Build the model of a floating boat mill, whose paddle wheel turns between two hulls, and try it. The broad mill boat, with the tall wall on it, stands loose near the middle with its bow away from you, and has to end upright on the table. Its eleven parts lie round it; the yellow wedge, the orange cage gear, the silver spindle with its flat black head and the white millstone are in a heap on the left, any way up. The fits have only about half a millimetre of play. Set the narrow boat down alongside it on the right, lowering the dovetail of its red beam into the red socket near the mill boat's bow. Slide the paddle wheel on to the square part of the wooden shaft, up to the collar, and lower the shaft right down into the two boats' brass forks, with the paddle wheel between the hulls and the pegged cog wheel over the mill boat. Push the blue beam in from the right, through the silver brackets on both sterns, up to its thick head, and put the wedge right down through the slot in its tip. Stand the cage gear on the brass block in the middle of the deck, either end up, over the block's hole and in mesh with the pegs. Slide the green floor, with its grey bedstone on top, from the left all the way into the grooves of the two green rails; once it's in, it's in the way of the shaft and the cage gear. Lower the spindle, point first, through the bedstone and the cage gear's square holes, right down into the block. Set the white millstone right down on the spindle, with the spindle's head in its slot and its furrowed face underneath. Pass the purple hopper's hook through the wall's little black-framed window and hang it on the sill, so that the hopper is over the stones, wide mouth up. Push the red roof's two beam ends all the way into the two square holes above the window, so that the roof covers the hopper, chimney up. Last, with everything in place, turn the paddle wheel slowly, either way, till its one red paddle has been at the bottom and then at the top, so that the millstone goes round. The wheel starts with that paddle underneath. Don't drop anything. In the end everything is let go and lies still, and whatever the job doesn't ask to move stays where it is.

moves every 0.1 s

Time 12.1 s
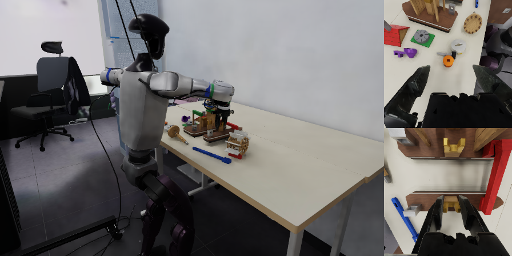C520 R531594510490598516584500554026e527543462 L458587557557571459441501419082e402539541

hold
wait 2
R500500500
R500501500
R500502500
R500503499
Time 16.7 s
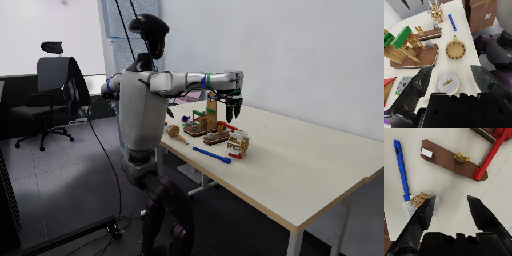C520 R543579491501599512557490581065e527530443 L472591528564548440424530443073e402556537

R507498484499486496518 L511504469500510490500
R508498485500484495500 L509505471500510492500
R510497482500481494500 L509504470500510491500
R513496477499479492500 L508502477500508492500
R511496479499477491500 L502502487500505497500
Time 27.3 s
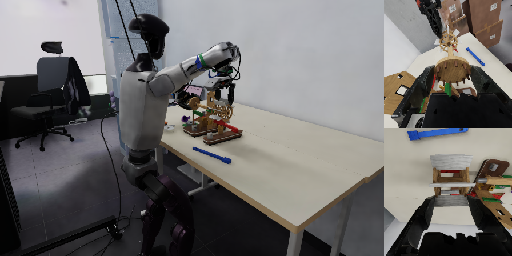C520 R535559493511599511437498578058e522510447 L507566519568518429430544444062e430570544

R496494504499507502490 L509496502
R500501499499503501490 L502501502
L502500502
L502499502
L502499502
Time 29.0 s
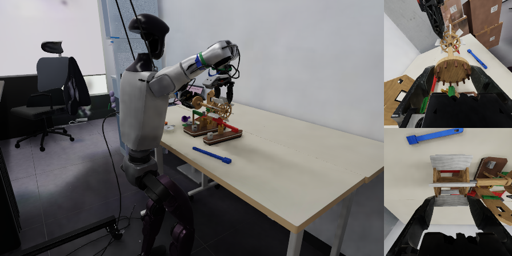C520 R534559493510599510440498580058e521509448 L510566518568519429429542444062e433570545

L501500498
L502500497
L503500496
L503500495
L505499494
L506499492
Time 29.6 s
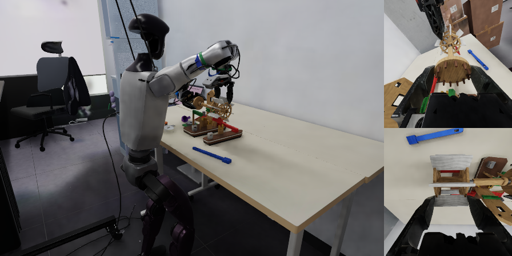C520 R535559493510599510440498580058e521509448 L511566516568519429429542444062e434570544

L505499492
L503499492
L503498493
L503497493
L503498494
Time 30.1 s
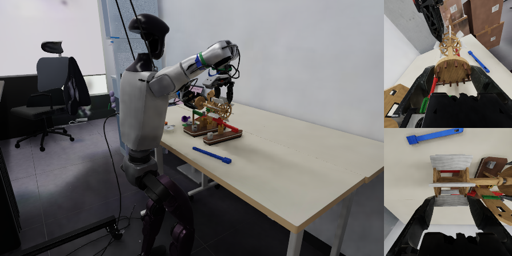C520 R535559493510599510440498580058e521509448 L513565513568519429429542444062e436570544

L503499494
L504500495
L504500497
L504501498
L504502499
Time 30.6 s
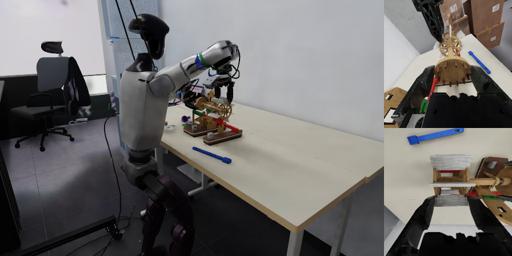C520 R535559493510599509440498580058e521509448 L514566512568519429429542444062e437571544

L504502499
L504503500
L504501498
L504500497
L504500495
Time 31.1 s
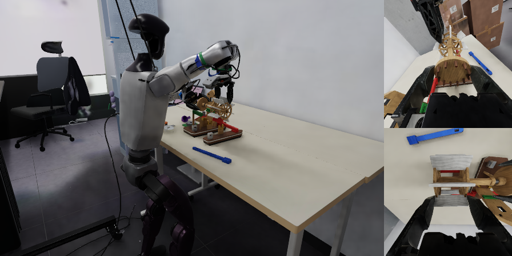C520 R535559493510599509441498581058e521509448 L515566511567519428429542444062e438571544

L503499494
L502499496
L501499498
hold
hold
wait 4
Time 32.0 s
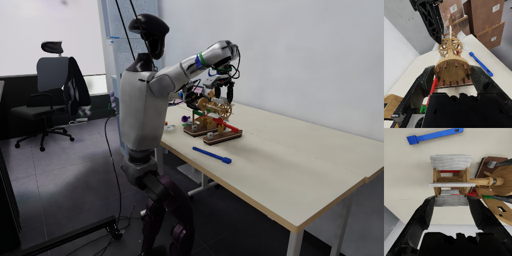C520 R535559493510599509441498581058e521509448 L516566510568519429429542444062e439571543

L500500500500500500514
L500500500500500500508
hold
hold
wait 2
L495501507
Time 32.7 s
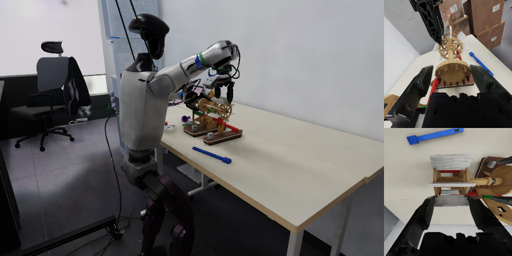C520 R535559493510599509441498581058e521509448 L516566510568519429429543444070e438571543

L489501514
L485500520
L484498522
L489498515498500499460
L495498508498500500460
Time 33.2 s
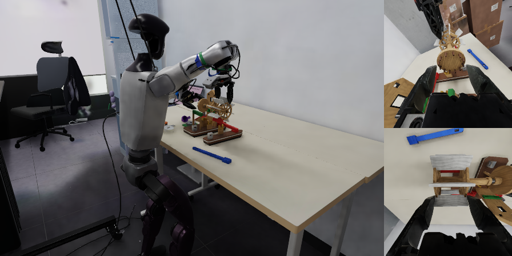C520 R535559493510599509441498581058e521509448 L511566516567520429429543444056e434570544

L499498503499500500460
L499499502499500500469
L499499502499499500481
L499499502499499500494
hold
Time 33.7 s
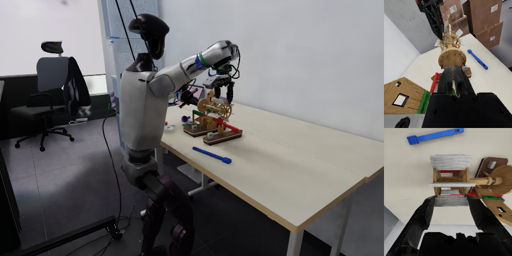C520 R535559493510599509440498580058e521509448 L511566516568519429429543444003e434570544

hold
hold
hold
L504500495
L508499490
L510500487
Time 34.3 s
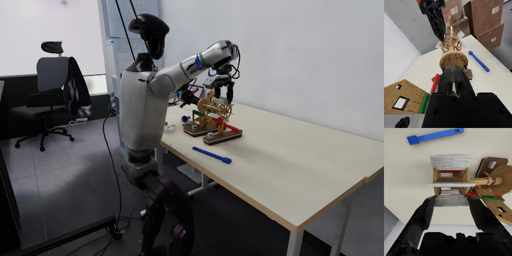C520 R535559493510599509440498580058e521509448 L512565515568517429430542443003e435570544

L510502487
L510503487
L510502485
R499500501 L510502483
R499500501 L510503483
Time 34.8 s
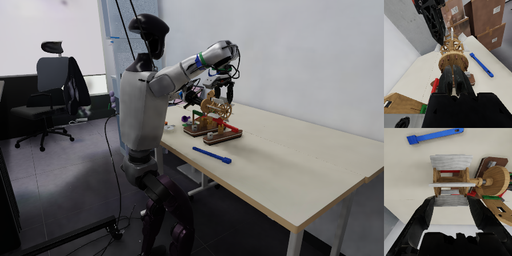C520 R535559493510599510440498580058e521509448 L516565510568517429430542443003e439571543

L509503486
L508503488
L506502491
L505502492
L505501492
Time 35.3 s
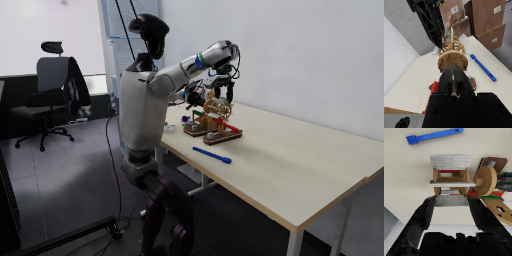C520 R535559493510599510440498580058e521509448 L519565506568518429430542443003e442572542

L505501493
L501501497
L497501501
L496501503
L497500502
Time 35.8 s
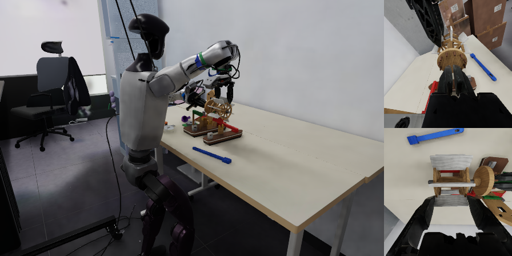C520 R535559493510599509440499580058e521509448 L519566506568519429429542443003e442572542

L499498500
hold
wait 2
R495492510501501499490 L489502509500500500500
R491484520 L479504520500498499500
R488478529502502497490 L479511512499492498500
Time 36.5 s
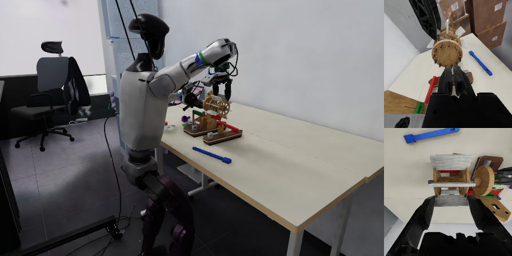C520 R532556498511599510440498580058e521507451 L514568510570519431430541441003e436572542

R488477532503503497490 L485514497499488496500
R490479530504503496490 L490516489500486496500
R492486533504504495490 L491519487501485496500
R494492537505505494490 L490521485501484497500
R496495535506505494490 L490520486501486497500
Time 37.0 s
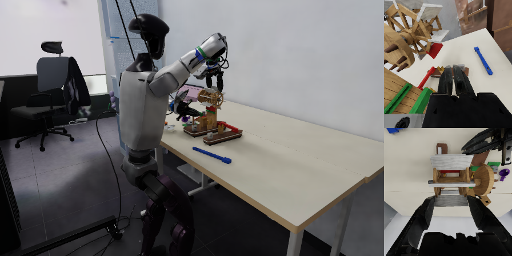C520 R527551512517598514442499581058e518504462 L509577508585516450448541425003e423576533

R503508525506505493490 L490518485501487497540
R510518516505505492490 L491517485500488497540
R511523510504504493490 L491516485500490497540
R511522506502503494490 L493513486500492497540
R510517503502502495490 L494512488500494499527
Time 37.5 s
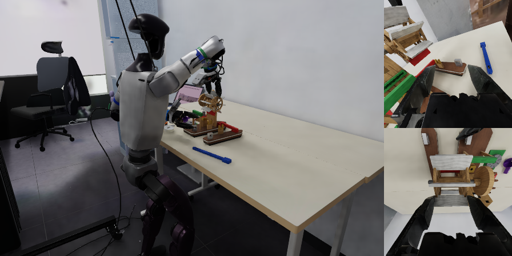C520 R528558519524595519446497584058e518505466 L506584505593513466464543417067e415578524

R510514501501501495490 L494510488500495500512
R509511499501501496490 L494508489499496500500
R509509498501502497490 L495508489499497500500
R508508498501501497490 L496507489499498499500
R508508499500501497490 L496506489499498499500
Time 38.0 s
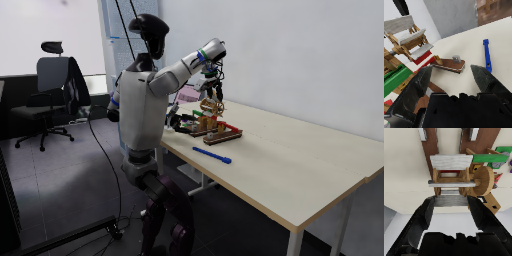C520 R529563519526594520446497584058e519507466 L505587503596512474471543414073e413578520

R508508499500501497490 L495506489
R507507499500501497490 L495506489499499500500
R506504499 L496504489
R505501499 L497502490
R504500499 L497501490
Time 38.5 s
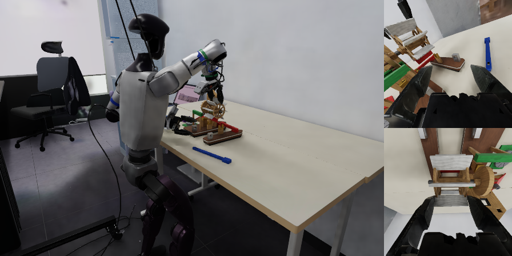C520 R530565519527594520447497585058e520508466 L504589503597512477474544414074e412578518

R504500499 L498501491
R504500499 L498501491
R505500499 L498501491
R504500499 L498501493
R502500499 L499500496
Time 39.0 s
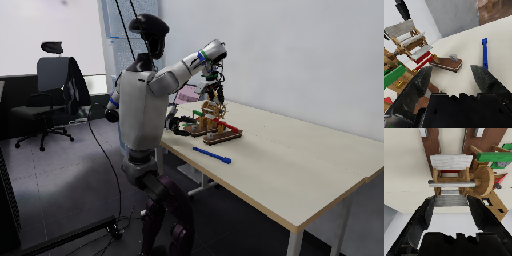C520 R531565518528594520447498585058e520508466 L503589501596512476473543414074e412578518

L499500498
hold
hold
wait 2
R500503500
R500506501
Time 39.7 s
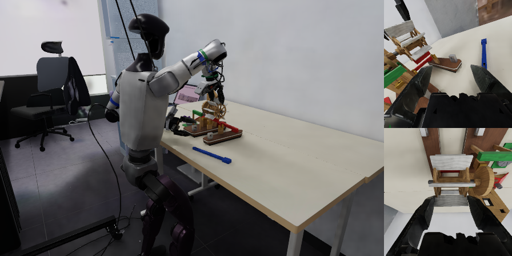C520 R531566518529594520447498585058e520508466 L503589501596512475473543414074e412578518

R500509501
R500510500
R499510500
R499510500
R499510500
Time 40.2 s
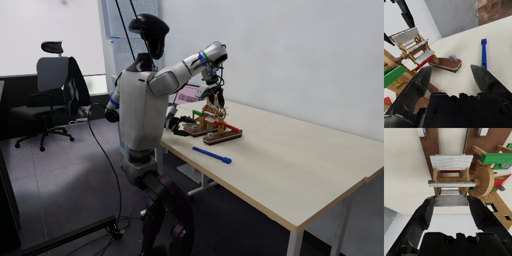C520 R531569518529594520447498585058e520510467 L503589501596512475473543414074e412578518

R500510500
R500510501
R499510501
R499508500
R499507500
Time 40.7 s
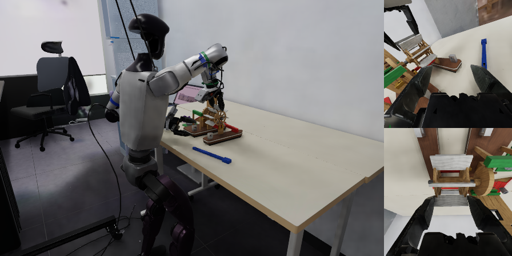C520 R531573518529594520447498585058e521511467 L503589501596512475473543414074e412578518

R499506500
R499506500
R499505500
R499506501
R499506501
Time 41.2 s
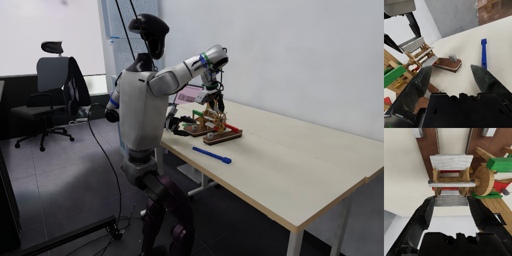C520 R531575518529594520447498585058e521512468 L503589501596512475473543414074e412578518

R498506501
R499505502
R498506502
R498506502
R500505501
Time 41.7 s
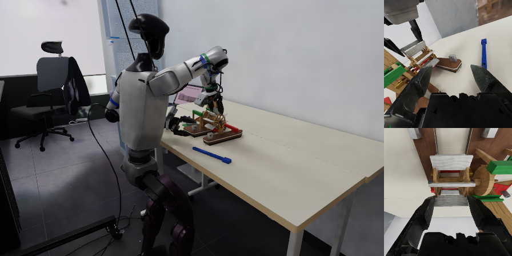C520 R531578519529594520447498585058e522514469 L503589501596512475473543414074e412578518

R500505501
R500505500
R499505500
R500504500
R499505500
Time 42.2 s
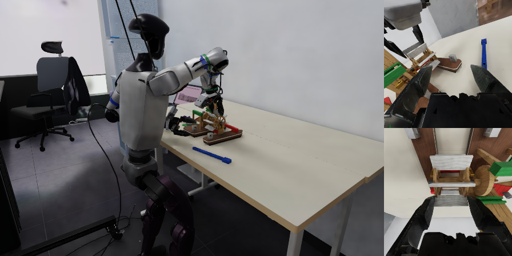C520 R531579519529594520447498585058e522515469 L503589501596512475473543414074e412578518

R499506501
R499506501
R499506501
R500505500
R500506500
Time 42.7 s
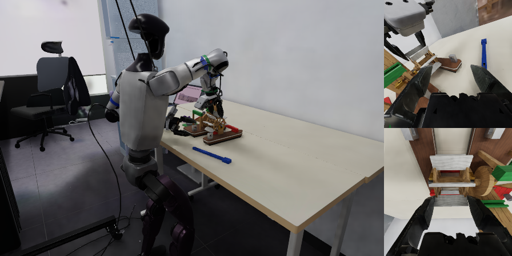C520 R531582519528594520447498585058e522516470 L503589501596512475473543414074e412578518

R500506500
R500506501
R500504501
R500502501
hold
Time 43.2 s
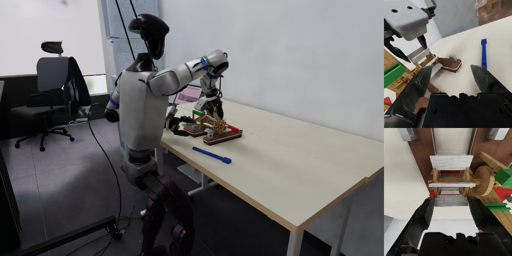C520 R531583519529594520447498585058e522517470 L503589501596512475473543414074e412578518

hold
R500501500500500499520
R500501500500500499520
R499501499499500500513
R498501498
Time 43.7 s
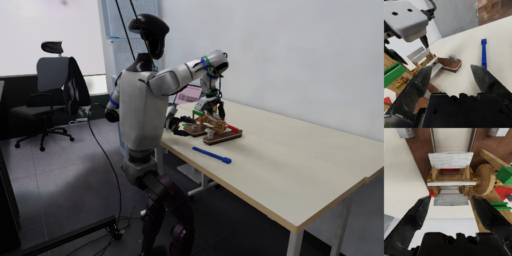C520 R531583519530593521447498585076e522517471 L503589501596512475473543414074e412578518

R498501499
hold
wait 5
R497484498
R494468496
R504464488501505504500
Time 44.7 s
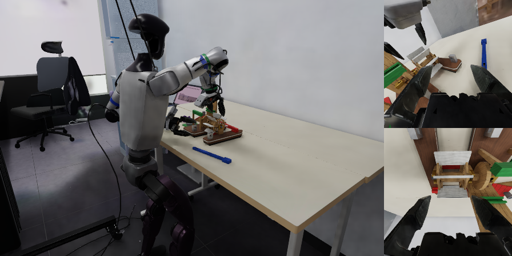C520 R531577518530593520448499586076e522514468 L503589501596512475473543414074e412578518

R515471481501510509500
R524487475502514512500
R525496475503516513500
R515501483502511509500
R510505480501511509500
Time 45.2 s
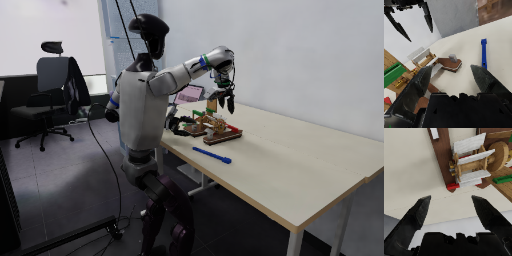C520 R540573508520597516467491594076e524513457 L503589501596512475473543414074e412578518

R508508474501514511500
R508512467502519513500
R505513466502519514500
R500514465502519514462
R497515466502518514462
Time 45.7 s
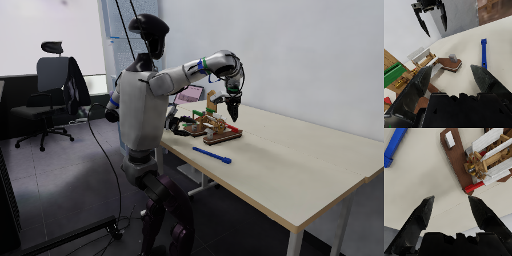C520 R544578492506599515497485599053e524516447 L503589501596512475473543414074e412578518

R494516466502518514475
R493516466502518514494
R491516466502518514500
R490516466503518514500
R492511479502512509500e495508483
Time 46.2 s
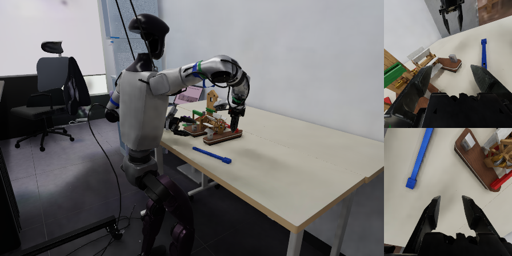C520 R542584475492598517529486595038e522519435 L503589501596512475473543414074e412578518

R492511479502511509500
R492512476502514510500
R495508482503511508500
R493510479503512509500
R492512474502514510500
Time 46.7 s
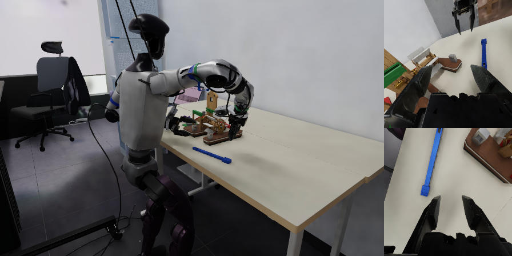C520 R539589465483596521547489587038e519522429 L503589501596512475473543414074e412578518

R493510478502512509500
R494509482502510508500
R494509482502510508500
R494509481502511508500
R495508484502509506500
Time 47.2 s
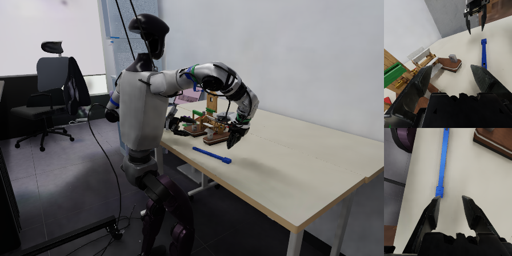C520 R537593456476594526562494579038e517523426 L503589501596512475473543414074e412578518

R496506487501508505500
R496505489501507504500
R496504491501506504500
R496505491501505504500
R497505491501505503500
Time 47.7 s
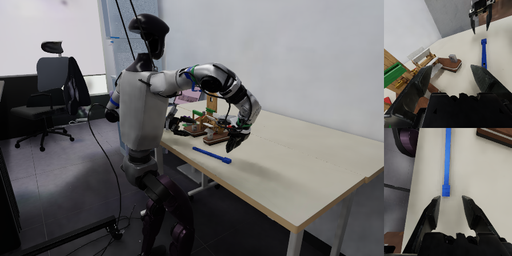C520 R536595452474592529568497573038e517524425 L503589501596512475473543414074e412578518

R497504491500505503500
R497503493500505503500
R497503495500504503500
R497502496500502502500
R498502497
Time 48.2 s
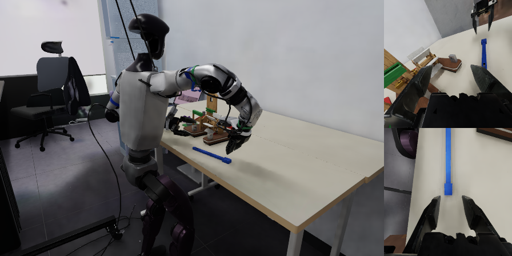C520 R536596450473591530571497571038e517525425 L503589501596512475473543414074e412578518

R497502498
R497502497
R497502498
R497501498
hold
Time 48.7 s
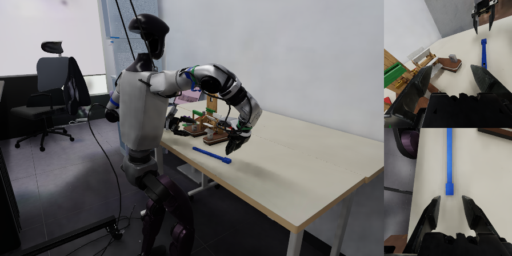C520 R535596450472591530571498571038e517525425 L503589501596512475473543414074e412578518

hold
hold
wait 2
R497508503
R494517505499500501500
R494519505
